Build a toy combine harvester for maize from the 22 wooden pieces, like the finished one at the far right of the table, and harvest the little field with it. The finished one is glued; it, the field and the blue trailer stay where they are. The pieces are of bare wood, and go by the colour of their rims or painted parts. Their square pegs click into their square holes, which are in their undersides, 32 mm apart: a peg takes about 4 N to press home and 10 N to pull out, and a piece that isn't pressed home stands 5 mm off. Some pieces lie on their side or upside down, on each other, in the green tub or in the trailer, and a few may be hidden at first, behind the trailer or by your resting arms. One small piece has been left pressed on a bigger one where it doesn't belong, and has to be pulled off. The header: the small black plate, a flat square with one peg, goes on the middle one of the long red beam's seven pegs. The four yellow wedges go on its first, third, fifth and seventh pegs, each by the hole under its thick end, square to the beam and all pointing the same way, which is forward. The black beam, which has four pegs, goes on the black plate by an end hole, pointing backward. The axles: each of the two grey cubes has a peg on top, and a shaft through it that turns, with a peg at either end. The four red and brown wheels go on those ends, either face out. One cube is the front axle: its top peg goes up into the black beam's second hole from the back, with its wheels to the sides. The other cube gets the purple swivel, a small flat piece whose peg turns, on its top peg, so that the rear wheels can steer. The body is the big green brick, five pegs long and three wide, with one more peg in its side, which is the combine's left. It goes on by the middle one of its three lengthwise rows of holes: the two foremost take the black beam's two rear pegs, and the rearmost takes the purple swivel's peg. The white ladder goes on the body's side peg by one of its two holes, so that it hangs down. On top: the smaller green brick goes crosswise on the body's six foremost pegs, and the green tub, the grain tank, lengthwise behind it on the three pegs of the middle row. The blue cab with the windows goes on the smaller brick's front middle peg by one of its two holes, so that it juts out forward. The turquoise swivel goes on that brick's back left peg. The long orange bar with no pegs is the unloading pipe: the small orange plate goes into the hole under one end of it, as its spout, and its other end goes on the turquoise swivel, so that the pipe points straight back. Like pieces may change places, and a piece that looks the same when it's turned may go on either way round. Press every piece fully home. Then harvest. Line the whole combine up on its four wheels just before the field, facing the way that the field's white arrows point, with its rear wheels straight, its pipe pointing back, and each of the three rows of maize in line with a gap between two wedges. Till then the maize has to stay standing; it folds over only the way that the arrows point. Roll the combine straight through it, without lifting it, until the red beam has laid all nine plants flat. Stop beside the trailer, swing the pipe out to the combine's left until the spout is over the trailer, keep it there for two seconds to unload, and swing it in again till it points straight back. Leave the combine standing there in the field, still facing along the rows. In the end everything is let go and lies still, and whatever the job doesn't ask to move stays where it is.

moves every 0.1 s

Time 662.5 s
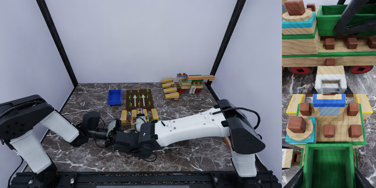C540 R495636341496564576600500506052 L477648342594534504504499400031

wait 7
L501498500501499500490
L501498500
L501498500
L500498501
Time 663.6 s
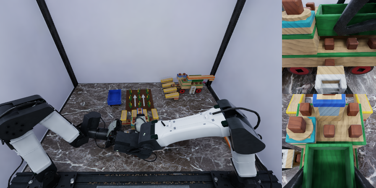C540 R495636341496565576600500506052 L477648342594535504505499400031

L500498501
L500497501
L500497501
L500497500
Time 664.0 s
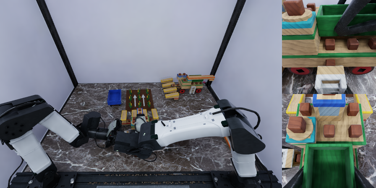C540 R495636341496565576600500506052 L477648342594535505505499400031

hold
hold
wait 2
L502501500
L505501500
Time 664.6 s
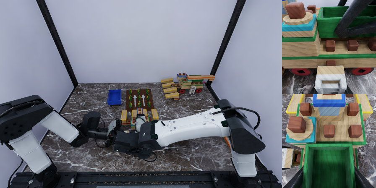C540 R495636341496565576600500506052 L477648342594534505505500400031

L505501500
L505501500
L503501502
L503501502
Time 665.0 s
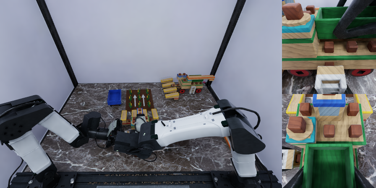C540 R495636341496565576600500506052 L478648342594534505506500400031

L503501502
L503501502
L502501501
L502501501
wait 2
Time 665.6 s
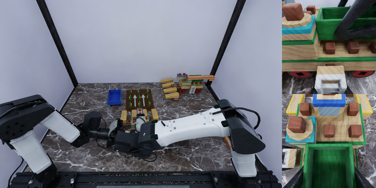C540 R495636341496565576600500506052 L479648342594534505505500400031

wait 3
R500504498498500499490 L500500500
R500507496496500499490 L502500500
R499511495495499499490 L503500500
R499514493493499499490 L504500500
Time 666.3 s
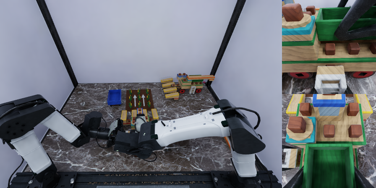C540 R495636341496565576600500505052 L479648342594534505505500400031

R495513493493499501490 L507496500502501499490
R492512493494499502490 L510493500503502498490
R491512493494499503490 L512491500504502497490
R492512492494499502490 L510491499504502497490
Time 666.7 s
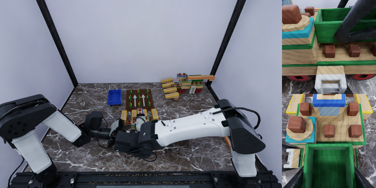C540 R496635341496565576600500505052 L480648342594534504505500400031

R492512493494499502490 L508491500503501497490
R491512492494499502490 L506491499503502497490
R492512492494499502490 L506491499503502497490
R493510494495499502490 L503493499503501498490
R495507496496499501490 L501495500502501498490
R497504498498500500490 L499497500501501499490
R498502499499500500490 L497498500501500500490
R500500500500500499490 L495500500500500500490
R501499500 L494501500
R501500500 L494501500
L495501498
L495501498
L495501498
L495501498
L495501498
L496501498
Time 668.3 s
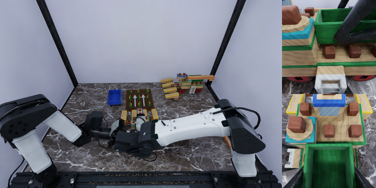C540 R495635341495565576600501505052 L480648342594534504504500400031

L496501498
L497501498
L498501498
L498501498
L498501498
L498501498500500501522
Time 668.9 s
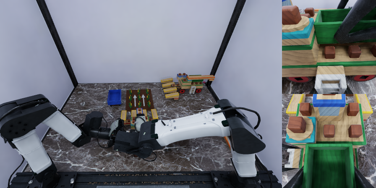C540 R495635341495565576600501506052 L480648342594533504504500400031

L498501498500500501522
L498502498500500501521
hold
L502502499
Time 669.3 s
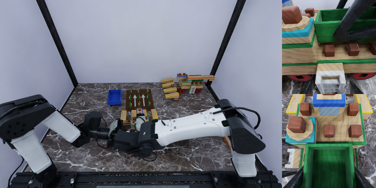C540 R495635341495565576600501506052 L479647342594533505505501400051

L501502499
L501502500
L501502500
L501502501
L486496501
L470490500
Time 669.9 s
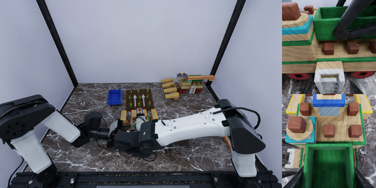C540 R495635341495565576600501506052 L479648342594534504504500400051

L458475508497496503500
L453466514495493505500
L461461521488487511500
L469462528481482516500
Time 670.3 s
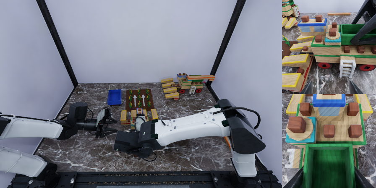C540 R495635341495565576600501506052 L465631351592535517517503402051

L469476529474475520500
L462493528470469523500
L450511523467463525500
L444513521468461526500
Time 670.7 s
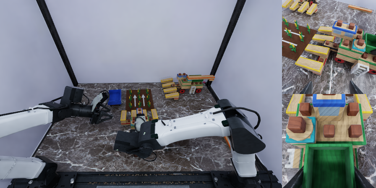C540 R495635341495565576600501506052 L456623361578554531543489410051

L438507516472460525500
L435500512475459525500
L429496503477458525500
L425492495478458525500
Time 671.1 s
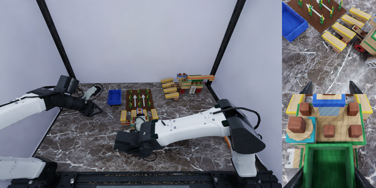C540 R495635341495565576600501506052 L440620365551576541574486435051

L425491485481461524500
L428491477483464523500
L441494474487471519500
L452495476489477516500
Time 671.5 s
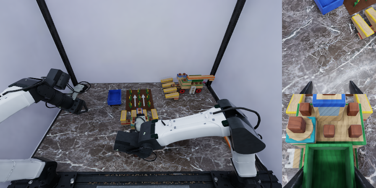C540 R495635340495565576600501506052 L422616361523588542592494461051

L467498484493484511500
L478499492495489507500
L487499497498493505500
L491498500499495503500
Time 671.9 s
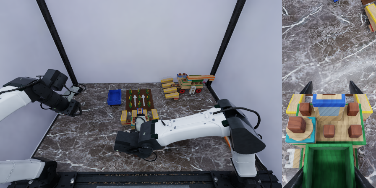C540 R496635340496565576600500506052 L417616357515591538595498469051

L493497502500496502500
L495496502501496502500
L495496503501497502500
L497498502
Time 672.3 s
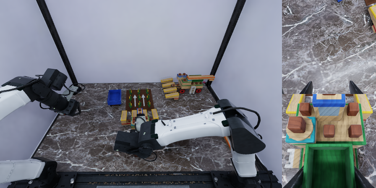C540 R496635340496565576600500506052 L416616357512591539596499472051

L499499501
hold
hold
hold
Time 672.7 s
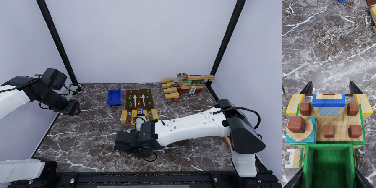C540 R496635340496565576600500506052 L415615358511591540596500473051

R499495502502501501490
R499490503503501501490
R500485504504501501490
R500480505506501501490
R499475507507501501490
R498471508508502502490
R497471508508502503490
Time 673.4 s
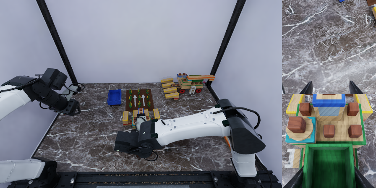C540 R498635340499566575600495505052 L415615358511591539596500473051

R496473509508502505490
R494473510508502508490
R494474511509502509490
R493474510509502509490
R493474510509502509490
R494474510508502509490
R494474510508502509490
R493474510508502509490
R494474510508502508490
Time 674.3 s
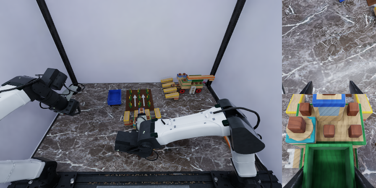C540 R498635341500566575600494505052 L415615358511591539596500473051

R494475509508501508490
R494475508508501508490
R494476507508501507490
R494478506508501506490
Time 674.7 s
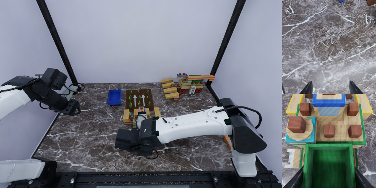C540 R498632342499565576600497504052 L415615358511591539596500473051

R496483505507501504490
R496489504505500503490
R496493503503500502490
R497495502503500501490
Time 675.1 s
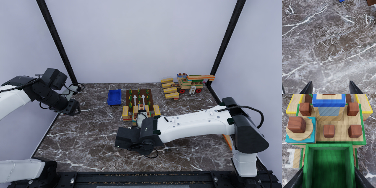C540 R497630342497562578600500504052 L415615358511591539596500473051

R499495502
R499495502
R500495503
R500500502501500500490
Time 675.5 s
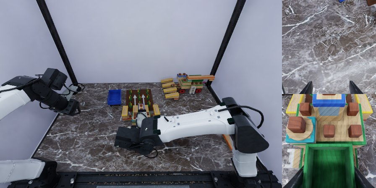C540 R497629342497562578600501504052 L415615358511591539596500473051

R500506501
R501512500499500499490
R501516499498499498490
R502516499498499497490
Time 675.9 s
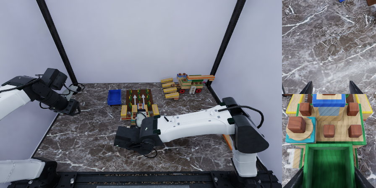C540 R496629343495562578600502504052 L415615358511591539596500473051

R503519497496499497490
R504522495495499496490
R504525494494499496490
R504528493493499496490
R504528493493499496490
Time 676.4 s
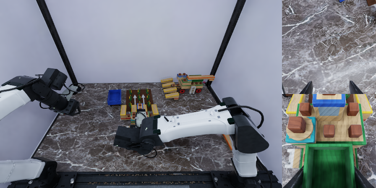C540 R495629343495562578600503504052 L415615358511591539596500473051

R504531491492498495490
R504534490490498495490
R505534490490498495490
R505532491491498495490
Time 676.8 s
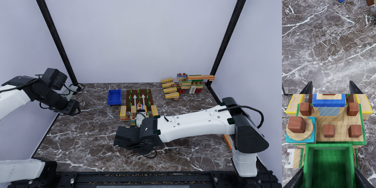C540 R495630342494563577600503505052 L415615358511591539596500473051

R505531492492498495490
R505529492493499495490
R505528492493499495490
R505528492493499495490
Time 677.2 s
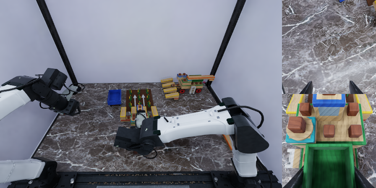C540 R495631342494564577600503505052 L415615358511591539596500473051

R505526493493499495490
R503521494494499496490
R501515497496499497490
R500509499
